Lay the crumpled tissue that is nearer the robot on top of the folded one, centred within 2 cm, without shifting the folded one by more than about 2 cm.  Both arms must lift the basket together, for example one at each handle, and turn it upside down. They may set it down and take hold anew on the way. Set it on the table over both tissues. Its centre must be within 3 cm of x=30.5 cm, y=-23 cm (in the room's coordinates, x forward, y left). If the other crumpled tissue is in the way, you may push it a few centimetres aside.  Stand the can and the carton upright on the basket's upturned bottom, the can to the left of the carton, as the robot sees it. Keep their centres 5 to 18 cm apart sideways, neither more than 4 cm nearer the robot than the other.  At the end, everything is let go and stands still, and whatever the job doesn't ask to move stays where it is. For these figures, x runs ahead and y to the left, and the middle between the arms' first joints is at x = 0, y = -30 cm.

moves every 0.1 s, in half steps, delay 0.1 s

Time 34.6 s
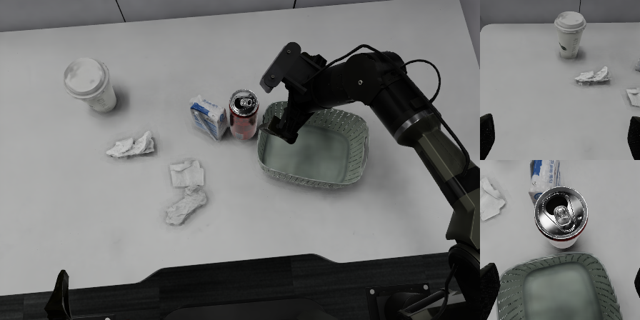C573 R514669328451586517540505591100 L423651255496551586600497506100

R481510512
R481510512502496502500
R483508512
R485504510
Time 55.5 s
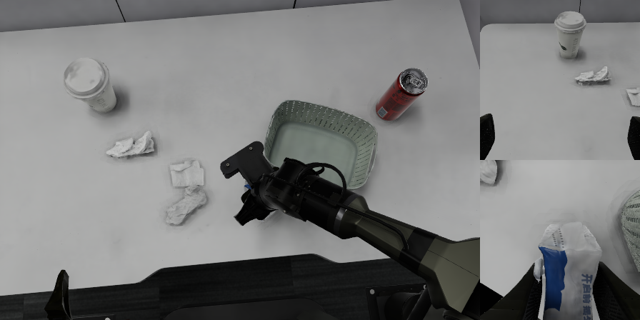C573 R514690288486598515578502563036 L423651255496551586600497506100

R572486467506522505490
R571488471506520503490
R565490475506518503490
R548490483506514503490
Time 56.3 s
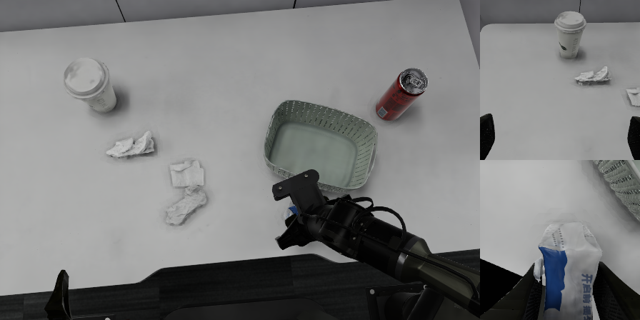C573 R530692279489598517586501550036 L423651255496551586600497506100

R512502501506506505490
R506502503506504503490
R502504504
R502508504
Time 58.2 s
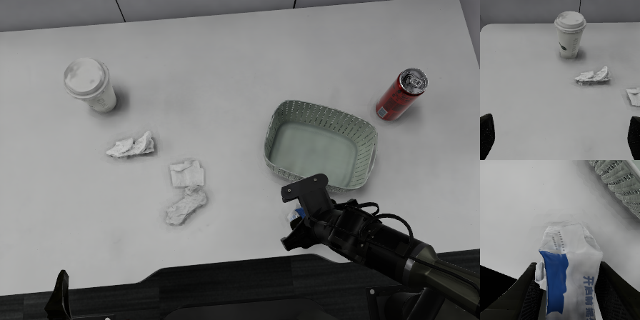C573 R532695279487597520588502548062 L423651255496551586600497506100

R500498500500500500507
R500494502
R498494500
R498494500
R500478498 L512500519490510503500
R503462494 L522500537477522506500
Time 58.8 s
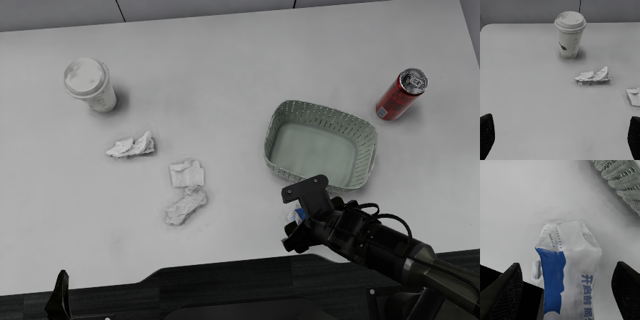C573 R532695279487597520588502548065 L423652255496552585600498506100

R505450492 L535498552471530509493
R509446491502502500500 L542494561473536509493
R511446491502504500500 L548498563475536511493
R513446491502506500500 L551504566475536509500
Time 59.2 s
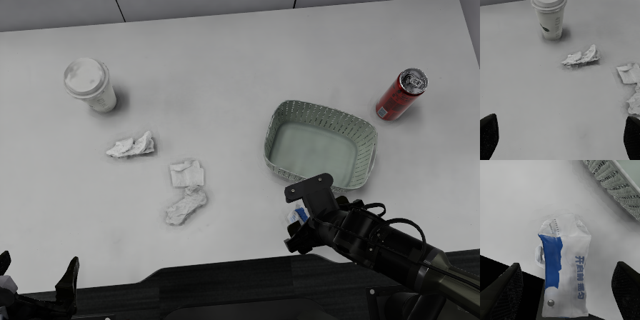C573 R533686278488597521588501547065 L430654265509570571599503485091

R522454504502514502500 L552512564475534511495
R531462515504524502500 L556516562477534512500
R536472524506528503496 L562522559477536510495
R539478530506532501500 L562526557477534508500
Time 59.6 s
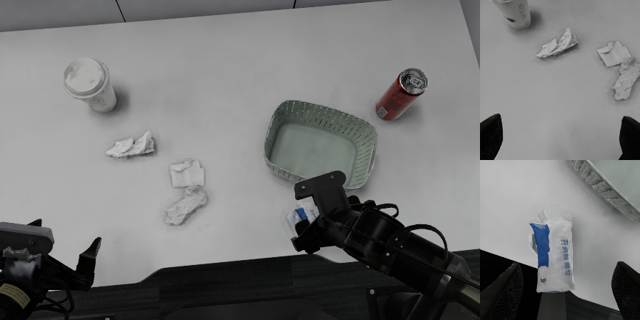C573 R536682279489597522592501539064 L437658273514581558595506469086

R540482536508532501495 L563532551479532508495
R540484538510534501500 L563536547479532508500
R540486538510534501495 L564540543481530508500
R540488538510534501500 L564544539481530508500
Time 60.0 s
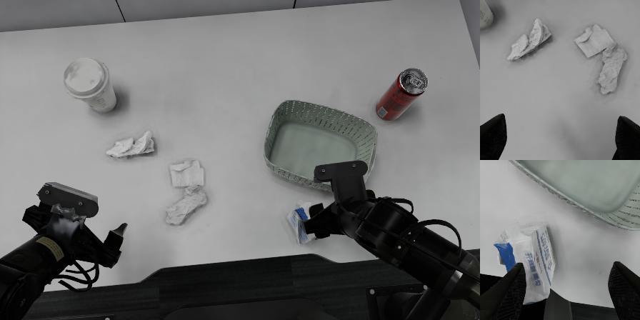C573 R543681285494596528598500519058 L448667281517590540587505450081

R540490536510532501495 L565548533481528506495
R540490538510532501500 L563550529481528506495
R540490538510532501500 L564554525483528506495
R538490538510534501500 L562554523483526506500
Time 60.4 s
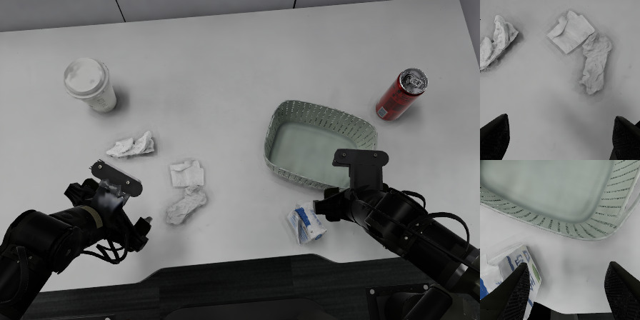C573 R548680290500595531600499503055 L455676284517595526579503439075

R538490540510534501495 L560558518485524507500
R538492542510532501495 L559560514485524505500
R534492540510530501494 L551560511490520503500
R529494535508526501500 L543554511492516501500
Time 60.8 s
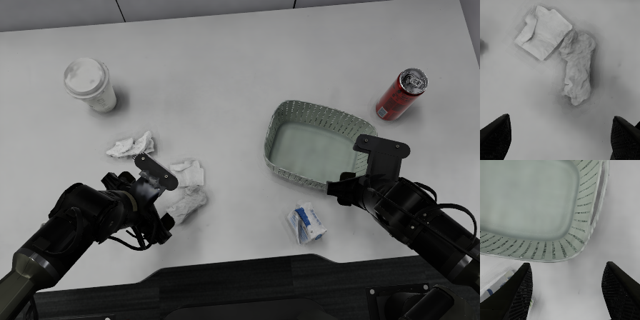C573 R554680295506594535599500485049 L463687285515598514570500429074

R523494531508522501500 L535544510496510502500
R516494524506514501500 L525526509498506500500
R512494521506512501500 L521520508
R512494519506510501500 L517520510
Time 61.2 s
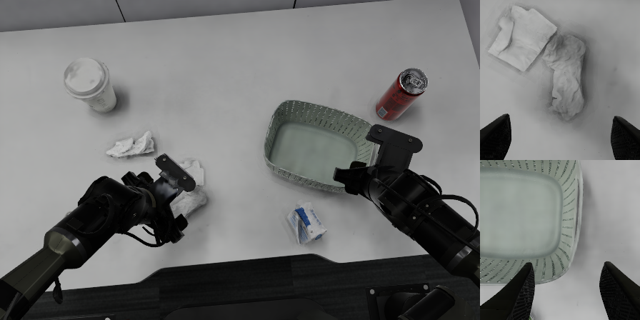C573 R557680298509593536597501474047 L467694286514598511567499426074

R512494519506510501500 L517522508500502498500
R510494517504508498500 L514520505
R510494515504508498500 L512520501
R510494515504508500500 L512520501
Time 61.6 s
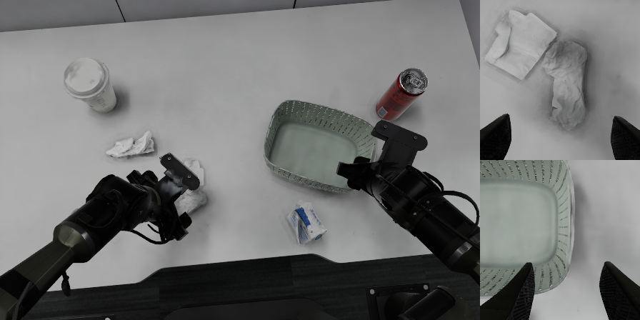C573 R559680300511592537596501471047 L468696287514598511567499426074

R510494515504508500500 L512522499498504498500
R508494515504508500500 L510522497
R505494513504506500500 L507516495
R503494510 L505510494
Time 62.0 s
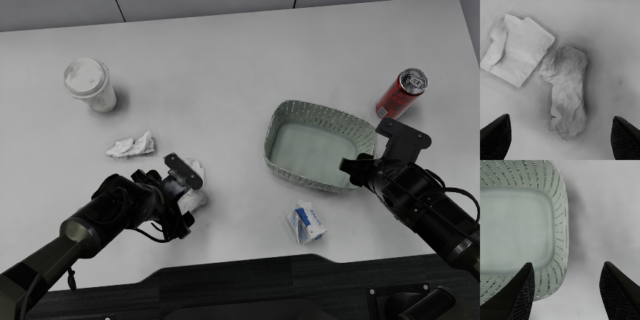C573 R560679301512592537594501467047 L469698288515598511566498425074

R503494510 L505508494
R503494508 L504506496
R501494508 L504506496
R501496506 L502506496
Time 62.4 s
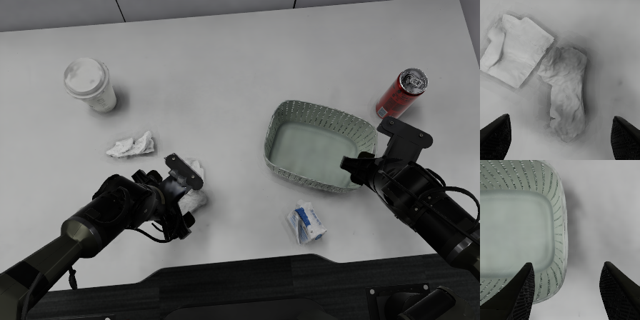C573 R560679301512592538594502466047 L469699288515598511566498425074

R500498504 L502504496
hold
hold
hold
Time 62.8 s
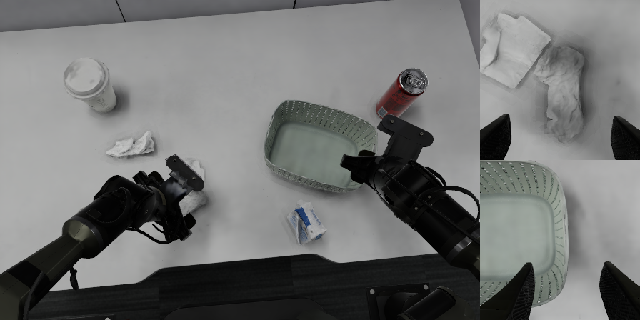C573 R560679302512592538594502466047 L469699287515598510566497425074

hold
L508522503
L515544508
L517556508500502500500
L513554509
L509544507
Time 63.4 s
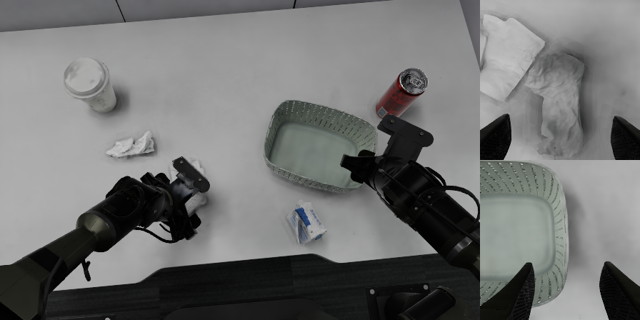C573 R560679302512592538594502466047 L472707288515598509565497424074

L507536507
L506520505502500500460
L504508502502500500460
L500502502502500500460
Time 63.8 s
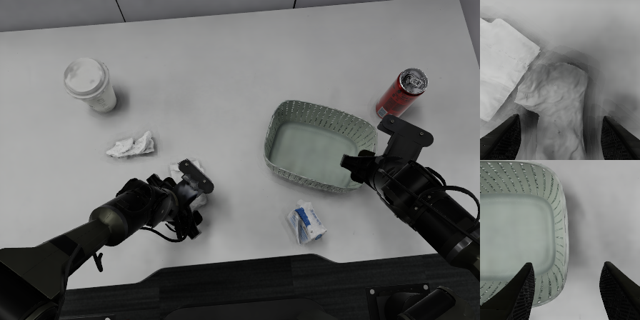C573 R560679302512592538594502466047 L473712289515598510565497424040

L498500502500500500460
L498500500500500500468
L498500500500500500469
L498500500500498500469
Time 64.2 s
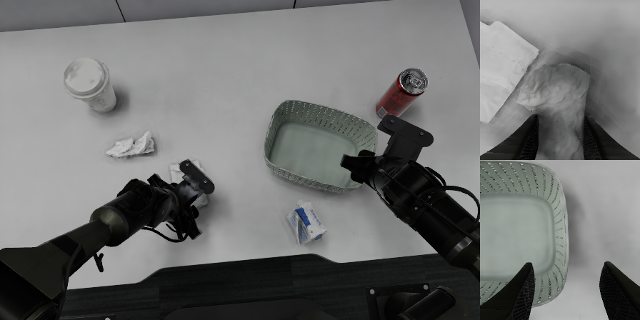C573 R560679302512592538594502466047 L473712289516598510565498424032

L498480502
L498460502
L499444508500502504490
L500436518499504506490
L499446544499508512490
L498458562498510516490
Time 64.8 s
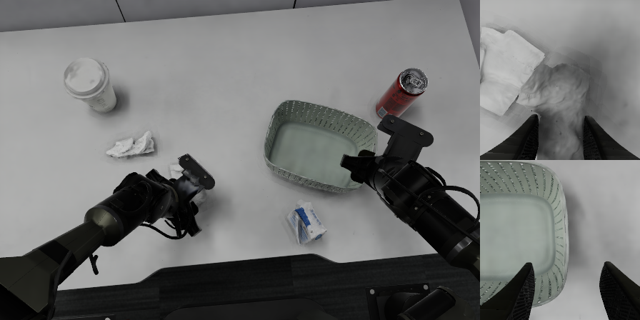C573 R560679302512592538594502466047 L474704291514599509563498422032

L493478572498510520490
L487494565498510522490
L486500553498510520490
L488508541499508514490
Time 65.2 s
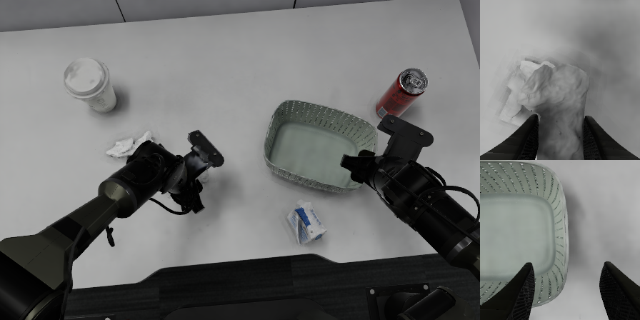C573 R560679302512592538594502466047 L474703302505600508559504419032

L491512531499506510490
L491514525499504508490
L492508519499504506490
L493506513
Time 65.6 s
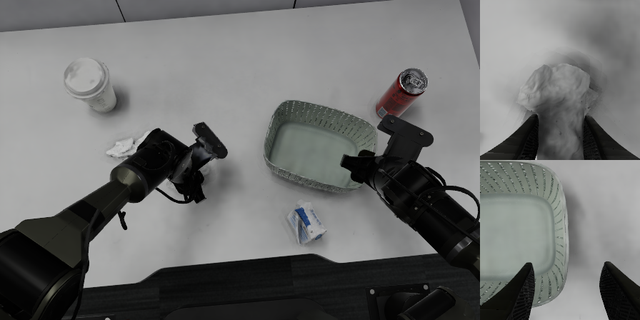C573 R560679302512592538594502466047 L473706305501600507557505418032

L493506511
L495508510
L495510510
L495510510
